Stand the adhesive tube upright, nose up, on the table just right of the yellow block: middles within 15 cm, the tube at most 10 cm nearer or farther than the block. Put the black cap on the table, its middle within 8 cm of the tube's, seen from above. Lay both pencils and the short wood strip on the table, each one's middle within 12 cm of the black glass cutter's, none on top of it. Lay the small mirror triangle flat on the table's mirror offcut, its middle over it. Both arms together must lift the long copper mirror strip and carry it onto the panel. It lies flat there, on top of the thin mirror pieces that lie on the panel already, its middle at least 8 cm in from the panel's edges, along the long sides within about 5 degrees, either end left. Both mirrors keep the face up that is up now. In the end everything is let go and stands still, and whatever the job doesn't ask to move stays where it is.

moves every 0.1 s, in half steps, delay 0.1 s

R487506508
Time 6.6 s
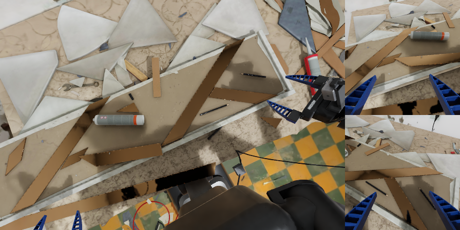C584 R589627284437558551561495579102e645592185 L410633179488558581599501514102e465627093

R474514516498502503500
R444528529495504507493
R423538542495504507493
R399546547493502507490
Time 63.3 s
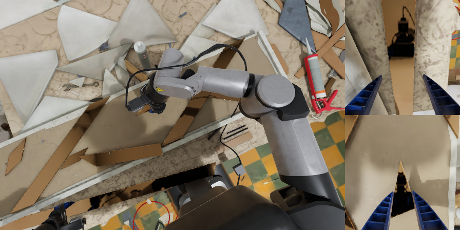C584 R476672274465591478446499584037e561597270 L386689152500600500527500404079e425585111

R634500493498470499490
R634500493498470499490
R632500491500472500490
R633500490500474500490
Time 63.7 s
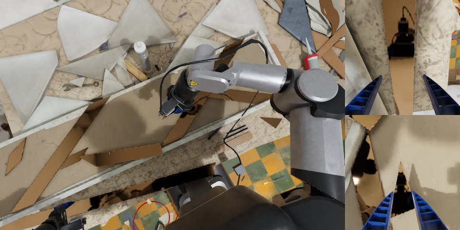C584 R503672273471591471428499569037e584595272 L386689152500600500527500404079e425585111

R633498490498474499490
R635498491498474499490
R635500491500474500490
R634500488498476499490
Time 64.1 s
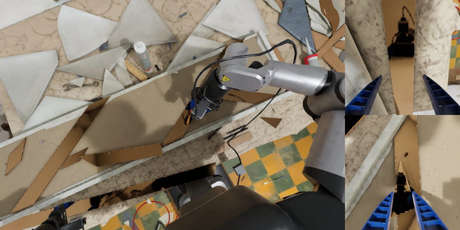C584 R530672271477591465415499553037e603590269 L386689152500600500527500404079e425585111

R633500487498476499490
R633498490498476499490
R634498488499478497490
R633500490501478498490
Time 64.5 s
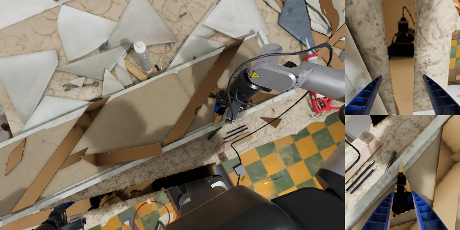C584 R557672269484591461407499536037e618583261 L386689152500600500527500404079e425585111

R633500487500478500490
R636500486499478497490
R636498486499478497490
R633498487498480499490
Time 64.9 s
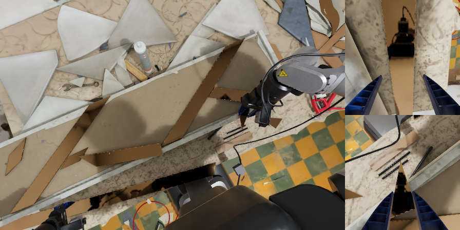C584 R584672266492591459401499517037e627573252 L386689152500600500527500404079e425585111

R636500489499480497490
R637500488499480497490
R637498488499480497490
R636502489499480497490
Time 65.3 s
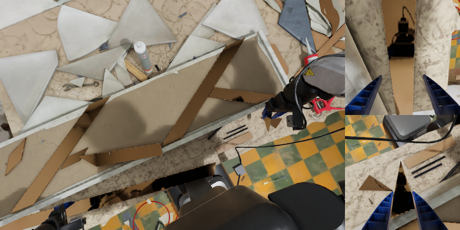C584 R611671264499591458400498499037e631565245 L386689152500600500527500404079e425585111

R634508488499480497490
R593552491499490497490
R552594495499498497490
R515604493
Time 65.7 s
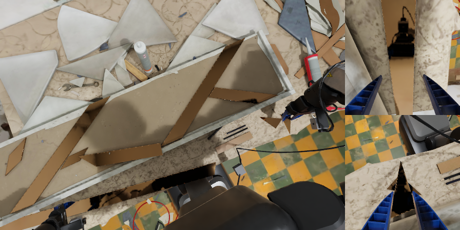C584 R633678263505591459401500487036e632566243 L386689152500600500527500404079e425585111

R506590495
R499564497
R501546498e506544502
R503532499e507532497
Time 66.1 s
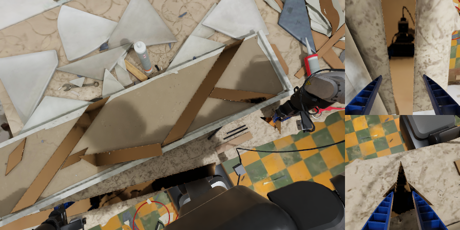C584 R634694262505591458401500486036e631577248 L386689152500600500527500404079e425585111

R501526496
R501514498
R499504502
R499500502500500500516
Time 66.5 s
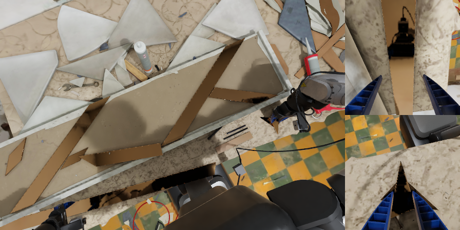C584 R635698262505591458401500487036e632581248 L386689152500600500527500404079e425585111

R499500502500500500516
R499502502500500500514
hold
hold
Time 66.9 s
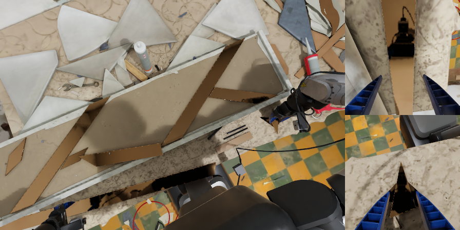C584 R635698262505591458401500487051e632581248 L386689152500600500527500404079e425585111

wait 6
R500480500
R500462500
R499426502499504502500
R497398498499508502500
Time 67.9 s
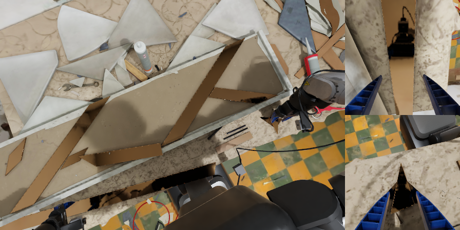C584 R635693262505590458401499488051e632577247 L386689152500600500527500404079e425585111

R468400476493516507500
R435416450484524516500
R408462429478528521512
R400500419477530523512
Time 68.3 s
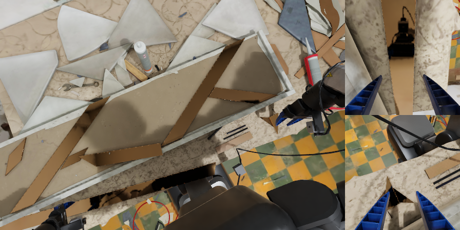C584 R627676257494588452400492499051e631565244 L386689152500600500527500404079e425585111

R393518409476532525513
R391518411474534523507
R388516416476534520510
R385514421476534517507
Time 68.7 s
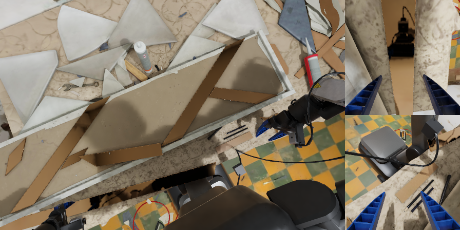C584 R602678240464574444407476528070e632568244 L386689152500600500527500404079e425585111

R380510427477534513507
R376508434479536510500
R372504443479536505500
R368502448480536501500
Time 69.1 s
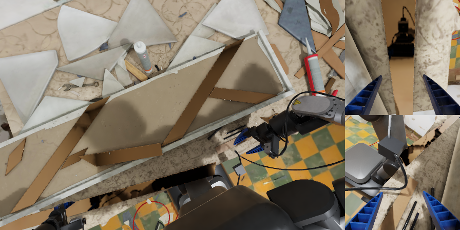C584 R580680228445564446418474552078e633572245 L386689152500600500527500404079e425585111

R363498459482538498500
R361494465482538495500e508550498
R368494470483534493500e504560501
R370492474485534494500
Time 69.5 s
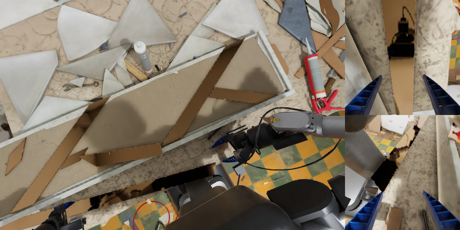C584 R550681220433560456438488578078e633581246 L386689152500600500527500404079e425585111

R395506479486530495500
R419518481488526496500
R459526486491516496500
R488524489496506499500
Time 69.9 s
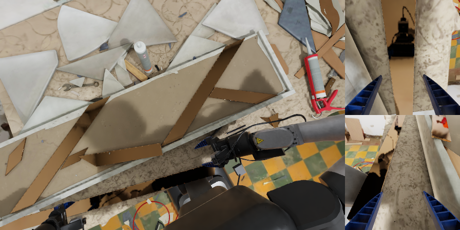C584 R532684217427560466457498590078e630593251 L386689152500600500527500404079e425585111

R503518499
R503508499
hold
hold
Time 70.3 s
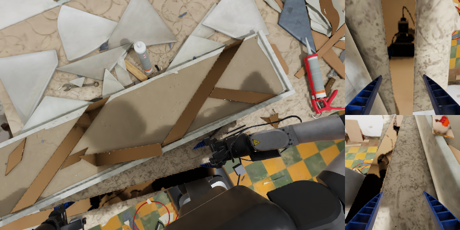C584 R531687217427559467458499591078e629596251 L386689152500600500527500404079e425585111

hold
L500512500
L500524500
L498536499
L500544500
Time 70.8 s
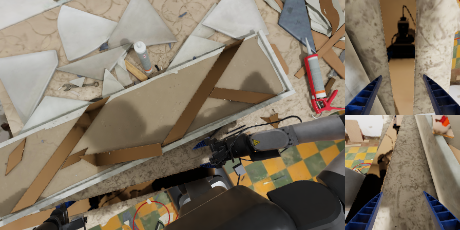C584 R531687217427559467458500591078e629596251 L386692152500600500527500404079e425587112

L502536501
L501526503
L499512502
L501504498
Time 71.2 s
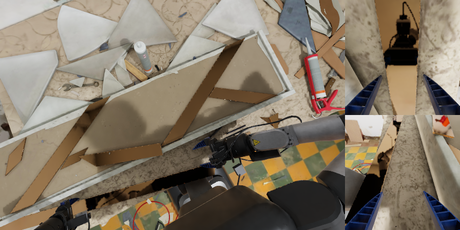C584 R531687217427559467458500591078e629596251 L386698152500600500527500404079e424592113

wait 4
L500502500
L500506500
L500508500
L501508498
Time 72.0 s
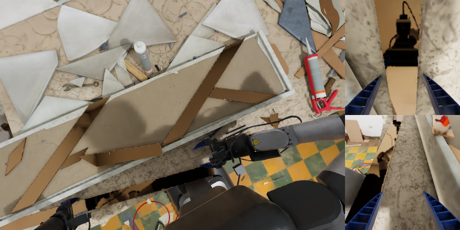C584 R531687217427559467458500591078e629596251 L386699152500600500527500404079e424593113

L500508500
L501508498
L500500500
L500500500
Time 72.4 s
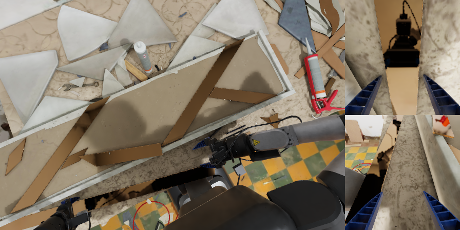C584 R531687217427559467458500591078e629596251 L385699153500600500527500404079e424594113

hold
hold
L501502498500500500460
L501502498500500500460
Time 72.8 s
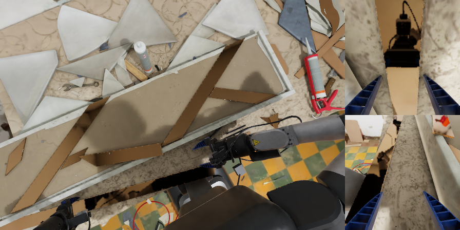C584 R531687217427559467458500591078e629596251 L385699153500600500527500404073e424594113

L501502498500500500460
L502500501500500500460
L500500500500500500460
L500500500500500500460
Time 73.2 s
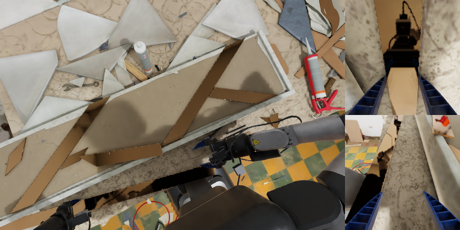C584 R531687217427559467458500591078e629596251 L385699152500600500527500404059e424594113

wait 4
L503498499500498500490
L504494501500494500490
L506494499500492500490
L503496502502492501490
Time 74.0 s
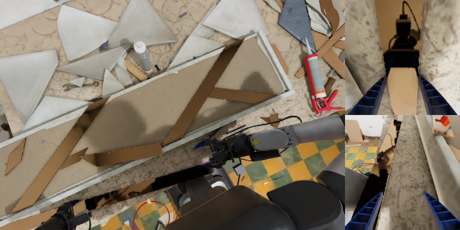C584 R531687217427559467458500591078e629596251 L386699152500600499529499404059e425593113

L501496506502492501490
L501496506502492501490
L501496503502492501490
L501496503502494501490
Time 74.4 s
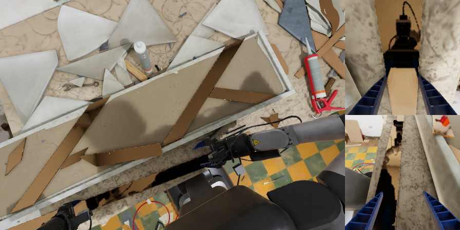C584 R531687217427559467458500591078e629596251 L388699152500600500536500407059e425592112

L502498504499494502490
L502500504499492502490
L499500504
hold
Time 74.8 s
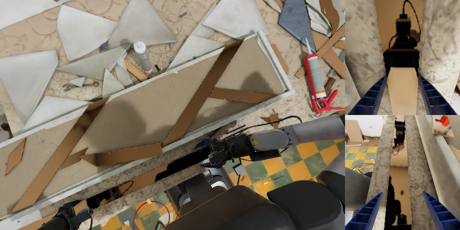C584 R531687217427559467458500591078e629596251 L388699152500600499541499409059e425592112

hold
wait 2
R499512497
R499526497
R502542497
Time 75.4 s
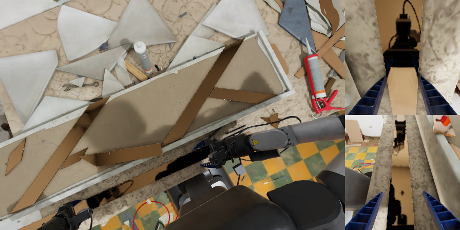C584 R531688217427559467458500591078e628597251 L388699152500600499541500409059e425592112

R503550495
R503542495
R501528498
R500512500
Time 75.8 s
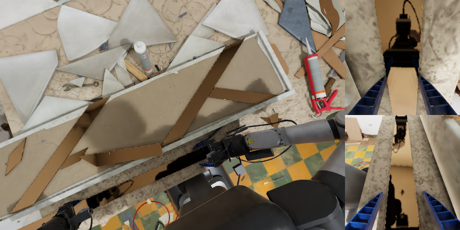C584 R531697216427559467458500591078e629605249 L388699152500600499541500409059e425592112

hold
hold
hold
R500502500
R500504500
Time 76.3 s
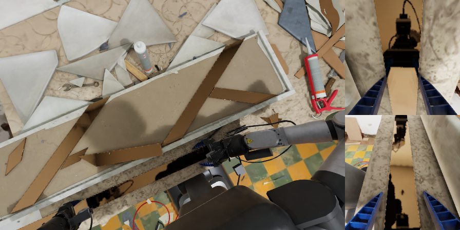C584 R531698216427559467458500591078e629606248 L388699152500600499541500409059e425592112

R500506500
R500508500
R500508500
R500506500
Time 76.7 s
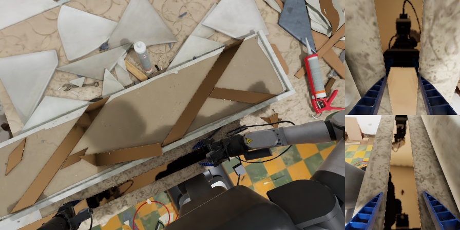C584 R531699216427559467458500591078e628607248 L388699152500600499541500409059e425592112

R500500500
R500500500
hold
hold
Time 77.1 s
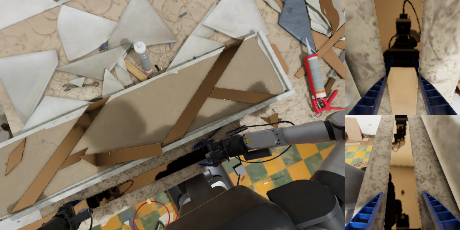C584 R531699215427559467459500591078e628607248 L388699152500600499541500409059e425592112

R500500500500500500460
R502500501500500500460
R502500501500500500460
R502500501500500500460
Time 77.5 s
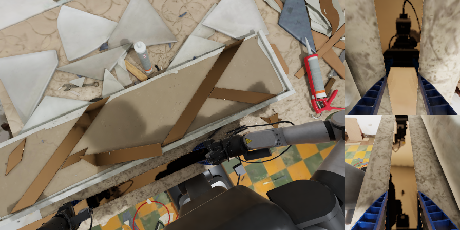C584 R531699215427559467459500591060e628607248 L388699152500600500541500409059e425592112

R500500500500500500460
R500500500500500500460
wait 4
R500484500 L501482498
R502466501 L501466498
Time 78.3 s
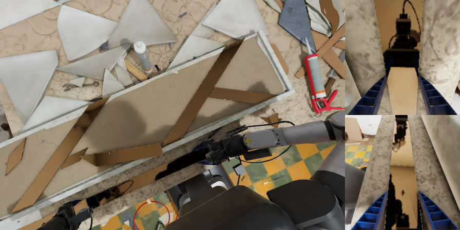C584 R531699215427559467459500591060e628607248 L388699152500600500541500409059e425592112

R502442504 L502442504
R508428506 L508430506
R518418510 L518418510
R526412511 L525414510
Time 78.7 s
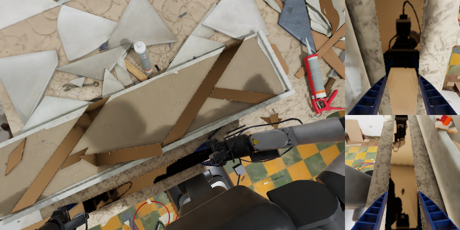C584 R533687216427559467459500591060e630595249 L390687153500600500541500409059e426583110

R529410515 L529412515
R530412520 L530412520
R524434546 L523434547
R520458570 L519456571
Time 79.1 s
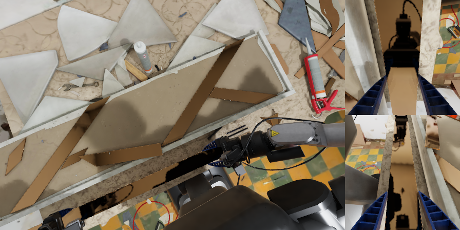C584 R538671219426559466459500591060e634577245 L395672156500600499541499409059e431582105

R514482590 L511478590
R506498597 L506492597
R501502600 L501500598
R500502599 L501500598
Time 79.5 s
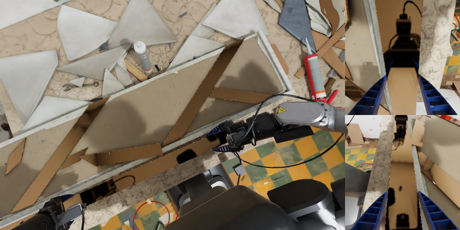C584 R542667238427560466459501591060e632572245 L399667174500600499541499409059e424574119

R500500599 L499500597
R500500599e503566509 L500502595
R500500599e496574512 L500502595e491480601
R500502599 L500502595e496494594
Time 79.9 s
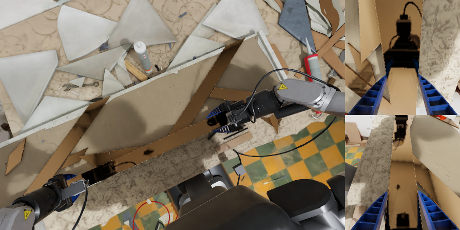C584 R542667258427560466458501591060e632582248 L400667194500600499541499409059e420564141

R499502601 L500504595
R499500601 L500504595
R499500601 L500502595
R499500601 L499502594
